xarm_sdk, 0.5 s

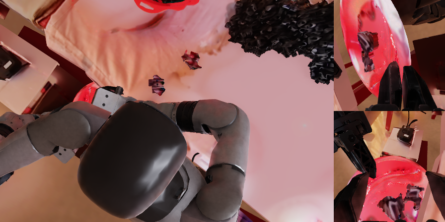R 49 204 21, -28 77 -57, 94 34 0, 66. L -3 218 -37, 48 -32 -82, -76 30 -57, 2. Camera -13 -57 1072, 14 11 -98, 61 -80 0
right.set_servo_cartesian([49.1, 203.7, 20.7, 179.9, -55.1, 110.0])
right.set_gripper_position(692)
left.set_servo_cartesian([-3.0, 217.5, -36.8, -145.1, -5.6, -115.5])
left.set_gripper_position(26)

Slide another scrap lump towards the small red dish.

right.set_servo_cartesian([54.7, 208.0, 38.2, 181.6, -54.9, 108.6])
right.set_gripper_position(691)
left.set_servo_cartesian([-2.9, 217.5, -36.7, -145.1, -5.6, -115.5])
left.set_gripper_position(0)
